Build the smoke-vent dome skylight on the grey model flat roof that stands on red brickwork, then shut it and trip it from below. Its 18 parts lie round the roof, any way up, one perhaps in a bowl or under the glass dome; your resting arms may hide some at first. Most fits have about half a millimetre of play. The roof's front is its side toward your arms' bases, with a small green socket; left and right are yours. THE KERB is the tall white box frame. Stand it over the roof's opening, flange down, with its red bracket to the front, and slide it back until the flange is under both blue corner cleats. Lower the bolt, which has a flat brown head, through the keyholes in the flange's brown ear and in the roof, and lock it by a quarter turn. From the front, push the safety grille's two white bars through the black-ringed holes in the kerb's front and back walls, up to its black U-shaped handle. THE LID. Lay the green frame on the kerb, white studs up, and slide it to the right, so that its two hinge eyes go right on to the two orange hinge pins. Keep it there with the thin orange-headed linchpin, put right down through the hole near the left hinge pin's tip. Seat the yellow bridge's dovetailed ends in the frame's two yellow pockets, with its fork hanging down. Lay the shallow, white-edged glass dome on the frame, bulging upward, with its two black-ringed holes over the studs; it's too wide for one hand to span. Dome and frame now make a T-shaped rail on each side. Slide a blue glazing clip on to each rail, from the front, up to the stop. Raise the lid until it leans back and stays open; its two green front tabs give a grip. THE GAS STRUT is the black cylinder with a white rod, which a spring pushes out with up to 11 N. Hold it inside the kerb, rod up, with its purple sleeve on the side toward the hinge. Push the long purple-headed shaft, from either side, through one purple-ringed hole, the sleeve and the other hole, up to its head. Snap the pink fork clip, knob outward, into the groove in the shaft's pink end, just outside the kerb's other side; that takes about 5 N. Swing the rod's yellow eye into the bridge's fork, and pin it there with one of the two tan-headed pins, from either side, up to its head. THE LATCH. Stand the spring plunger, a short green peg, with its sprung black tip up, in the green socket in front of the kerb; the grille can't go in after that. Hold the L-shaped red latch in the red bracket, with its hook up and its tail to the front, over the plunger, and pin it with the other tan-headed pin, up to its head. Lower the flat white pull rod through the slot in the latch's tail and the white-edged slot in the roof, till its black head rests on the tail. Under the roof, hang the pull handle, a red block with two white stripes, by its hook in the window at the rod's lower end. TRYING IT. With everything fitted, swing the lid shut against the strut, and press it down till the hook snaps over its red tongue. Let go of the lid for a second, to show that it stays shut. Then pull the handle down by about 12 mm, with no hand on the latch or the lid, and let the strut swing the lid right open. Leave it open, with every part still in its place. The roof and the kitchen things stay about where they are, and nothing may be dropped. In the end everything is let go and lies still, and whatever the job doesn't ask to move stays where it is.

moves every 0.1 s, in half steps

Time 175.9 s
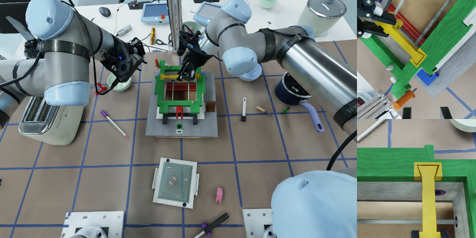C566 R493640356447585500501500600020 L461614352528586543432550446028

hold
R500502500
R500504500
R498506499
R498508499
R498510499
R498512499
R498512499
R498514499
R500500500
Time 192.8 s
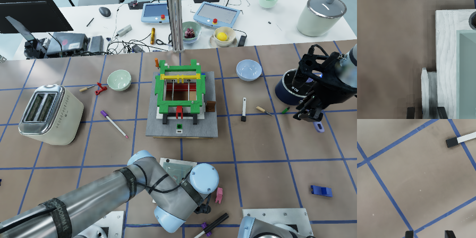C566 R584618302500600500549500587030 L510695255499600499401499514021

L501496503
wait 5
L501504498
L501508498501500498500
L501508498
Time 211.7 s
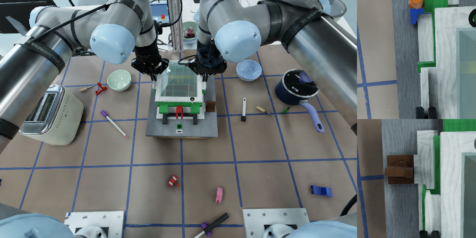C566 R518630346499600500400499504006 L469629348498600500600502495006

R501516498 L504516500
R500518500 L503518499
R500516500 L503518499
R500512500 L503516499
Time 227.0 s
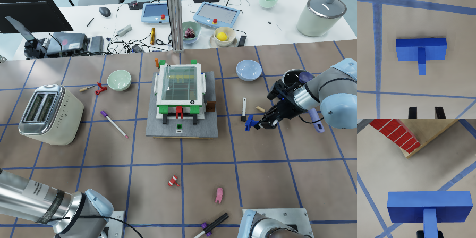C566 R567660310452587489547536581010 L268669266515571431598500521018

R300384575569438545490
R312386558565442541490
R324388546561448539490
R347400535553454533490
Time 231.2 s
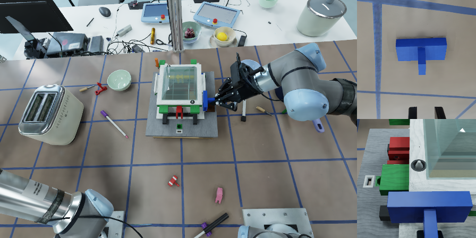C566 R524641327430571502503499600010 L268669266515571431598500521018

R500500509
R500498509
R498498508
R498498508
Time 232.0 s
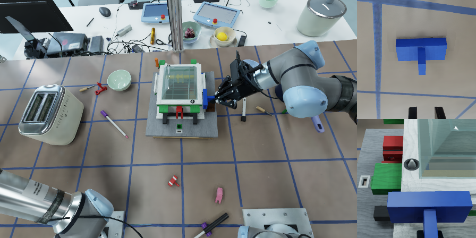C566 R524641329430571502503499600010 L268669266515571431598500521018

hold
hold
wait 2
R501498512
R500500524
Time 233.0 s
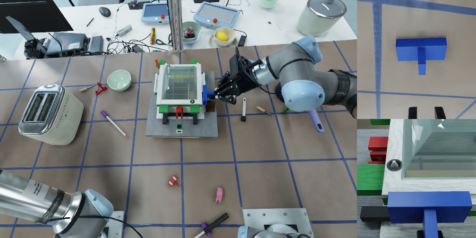C566 R524641333430571502503499600010 L268669266515571431598500521018

R501500512
R500500504
hold
hold
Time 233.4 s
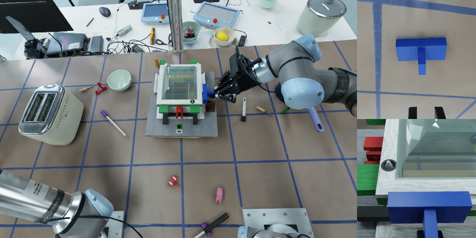C566 R524641334430571503503499600010 L268669266515571431598500521018

hold
R499500511
R501500522
R501500531499498502490
R501500536
R500500529
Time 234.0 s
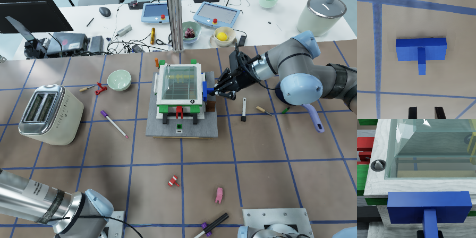C566 R524640338429571502503500600010 L268669266515571431598500521018

R500500520
R499500511
R500500504
hold
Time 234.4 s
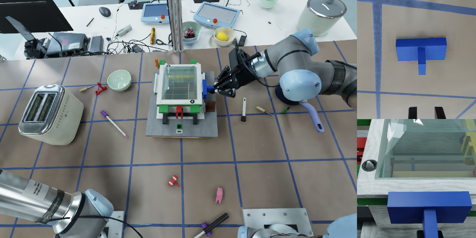C566 R524641340429571502502500600010 L268669266515571431598500521018

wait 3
R500500500
R501500503
R500500504
R501500507
R500500509
R500500509
R500500509
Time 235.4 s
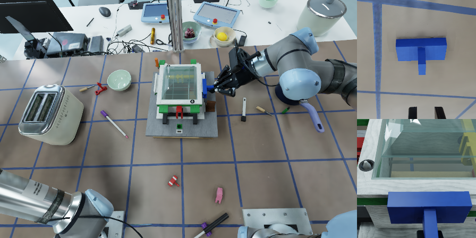C566 R524641340429571502502500600010 L268669266515571431598500521018

R500500509
R500500509
R500500509
R500500509
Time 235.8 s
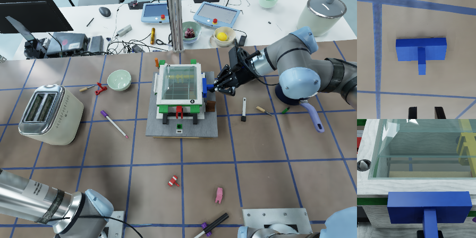C566 R524641341429571502502500600010 L268669266515571431598500521018

R500500509
R500500509
R500500509
R500500509
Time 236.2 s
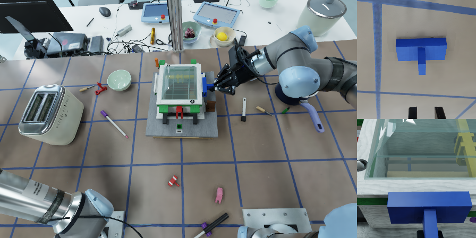C566 R524641342429571502502500600010 L268669266515571431598500521018

R500500509
R500500509
R500500509
R500500509
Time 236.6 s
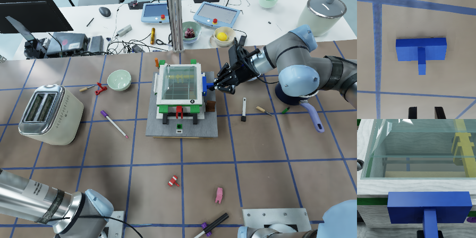C566 R524641343429571502502500600010 L268669266515571431598500521018

R500500509
R500500509
R500500509
R500500509
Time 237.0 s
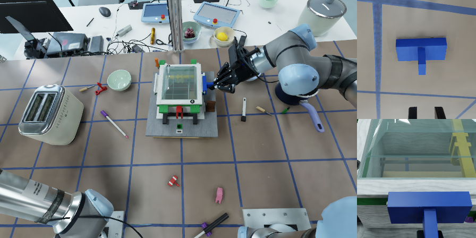C566 R524641344429571502502500600010 L268669266515571431598500521018

R500500509
R501500507
R500500504
hold
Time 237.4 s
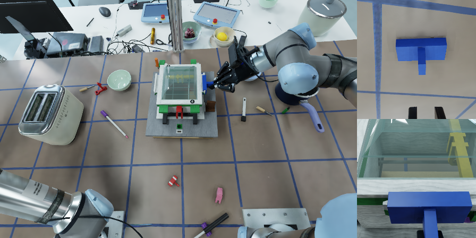C566 R524641345429571502502500600010 L268669266515571431598500521018

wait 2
R501500503
R500502504
R502502505
R501502507
R500502504
R500500504
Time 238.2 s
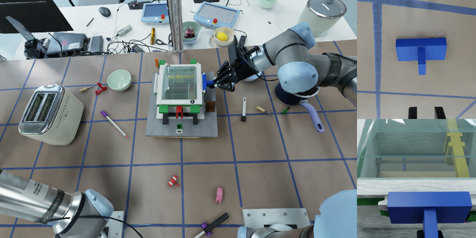C566 R524641346429571502502500600010 L268669266515571431598500521018

R499500506
R501500507
R501500507
R499500506
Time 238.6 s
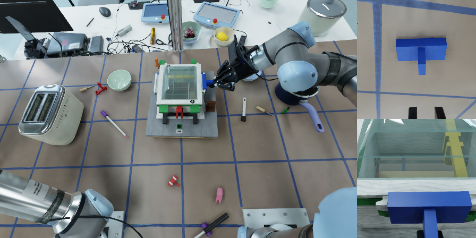C566 R524641347429571502502500600010 L268669266515571431598500521018

R500500500
R500500500
R501500498
R502500496
R503500495
R502500492
R502500492
R503500493
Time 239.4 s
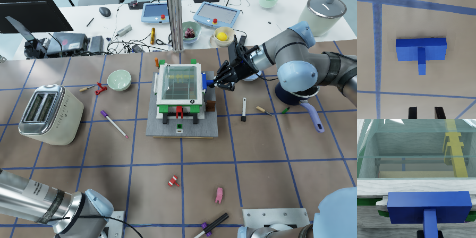C566 R524641346429571502502500600010 L268669266515571431598500521018

R503500495
R502500496
hold
hold
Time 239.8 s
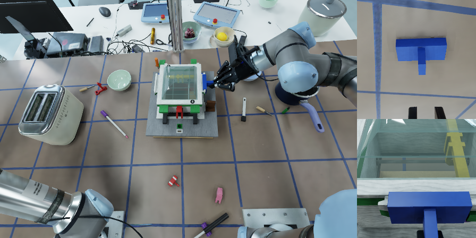C566 R525641346429571502502500600010 L268669266515571431598500521018

hold
hold
hold
R501502503
R500502504
R500502504
R500502504
R500502504
R501502503
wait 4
R502500501500500500514 L498502504493500497511
R502500501500500500510 L499506506486500496511
R502500501500500500510 L498508510475500493511
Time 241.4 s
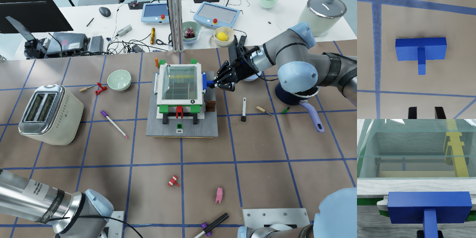C566 R525641346429571502502500600010 L268669266515570430598500521018

R500500500500500500510 L498512514466500493510
R511488501 L497512516464500492500
R520476500 L497512516464500492500
R539458502 L498510514468500494500
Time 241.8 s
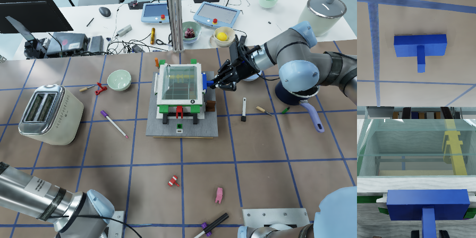C566 R526640347429571502502500600020 L267671268518558420598499521028

R552442502 L499508513474500494500
R569440488500500491500 L498504508482500496500
R582444472499500484500 L500502504488500497500
R599452444499502469500 L499502502494502499500
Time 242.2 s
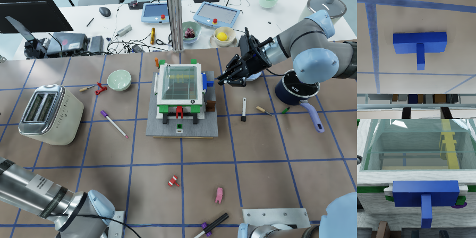C566 R532635346430572501502500600020 L267672269519551416598499521028

R614458421498502457500
R634460397497504446500
R648464377495506436500
R655464365494508431500
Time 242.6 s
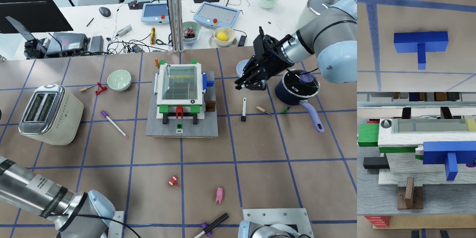C566 R549629335448585501503500600020 L267672269518550415598500521028

R658462360495510429500
R650460362495512434500
R643460368496512438500
R626462382495512445500
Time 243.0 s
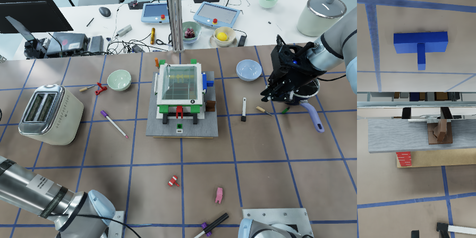C566 R567624319474596502508501600020 L267672269518549415598500520028

R612464391494510451500
R594468407495510458500
R579472420496508465500
R561478436497506472500
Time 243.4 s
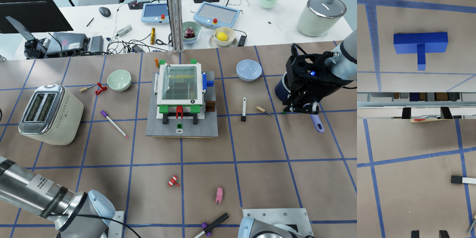C566 R580620308492600500512501599020 L267672269518550415598500520028

R547482447499506478500
R530488463498504486500
R517492477500502491500
R509496486
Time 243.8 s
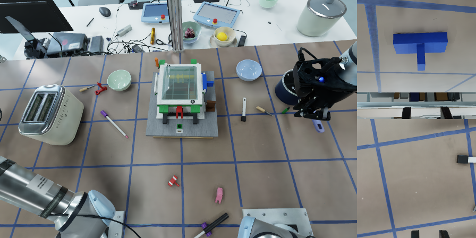C566 R584618303499600500514500599020 L267672269518550415598500520028

R503500493
R503500495
R500502496
hold
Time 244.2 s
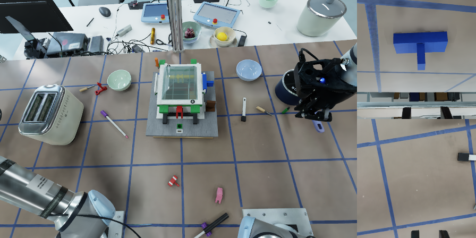C566 R584618302500600500514500599020 L267672269518550415598500520028

hold
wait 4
L502514492
L503526484
L506552468
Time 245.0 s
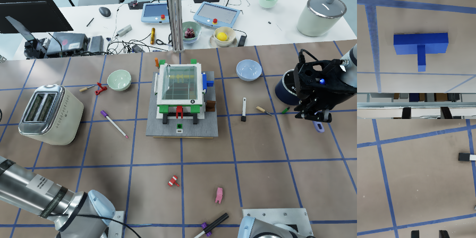C566 R584618302500600500514500599020 L267673268518550415598500521028

L508572455
L509580447
L512584442
L513574438
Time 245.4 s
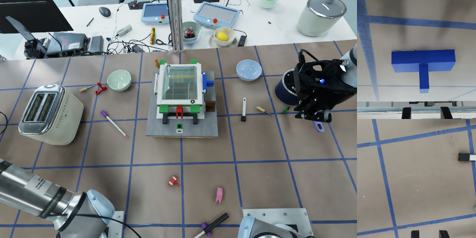C566 R584618302500600500514500599020 L268682263518550415598500521028

L514564436
L514548442
L512538450
L510524465
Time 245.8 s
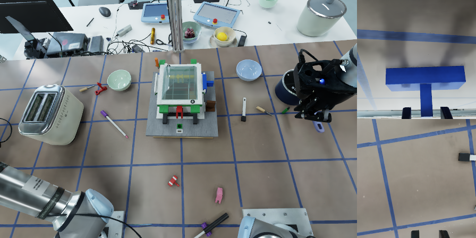C566 R584618302500600500514500599020 L270688256518550415598500521028

L506514477
L504508486
L502504492
L502502496
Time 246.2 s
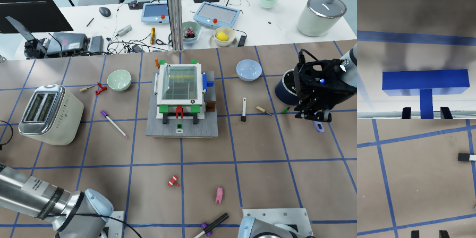C566 R584618302500600500514500599020 L270690254518550415598500521028

hold
hold
hold
hold
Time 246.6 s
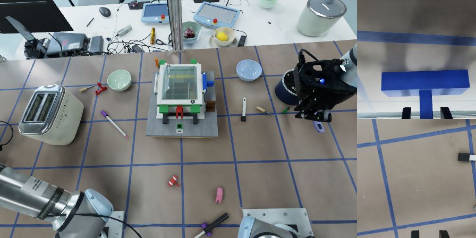C566 R584618302500600500514500599020 L270690253518550415598500520028

L499500502500498500472
L499500502500498500472
L499500502500498500472
L499502502500498500473
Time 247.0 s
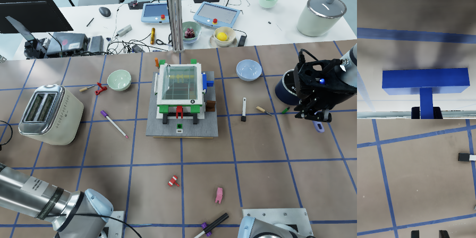C566 R584618302500600500514500599020 L270689254518550415598500521012

L500502500500500500487
L500504500500500500490
L500502500500500500490
L500502500500500500490
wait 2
L500486500
L500468500
L500442500
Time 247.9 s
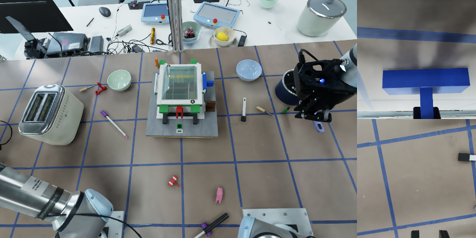C566 R584618302500600500514500599020 L270689254519550415598499521010

L500416500
L497392501
L497376501
L497350501
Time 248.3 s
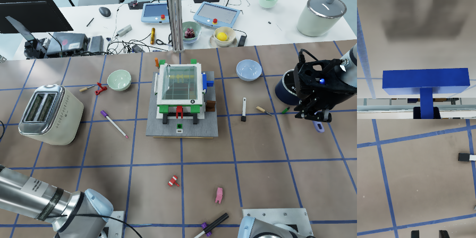C566 R584618302500600500514500599020 L270678254519549415598499521010

L497330501
L497304501
L498286499
L510278511503502499490
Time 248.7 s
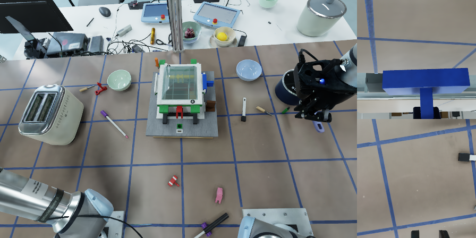C566 R584618302500600500514500599020 L270656254519550415598499521010

L522274524506504496490
L556304559515508492490
L587336593524514487490
L619388624533518482490
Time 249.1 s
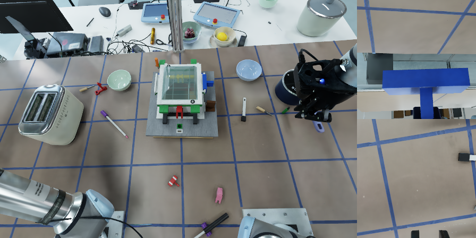C566 R584618302500600500514500599020 L275633260518553417598495519010

L640428645539522478490
L656462654542526476490
L665482656543528474490
L673494653545532475490
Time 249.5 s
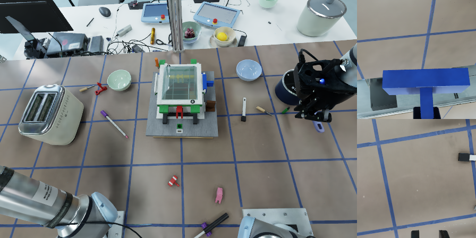C566 R584618302500600500514500599020 L292627278517565425598483508010

L679500652546534473490
L686502646546536473490
L690504641547538471490
L696504633547540471490
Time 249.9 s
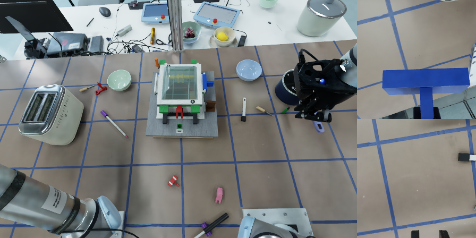C566 R584618302500600500514500599020 L314627296515576437596472490010

L699504628547540471490
L703504619547542471490
L708504612546544468490
L712504603546546468490
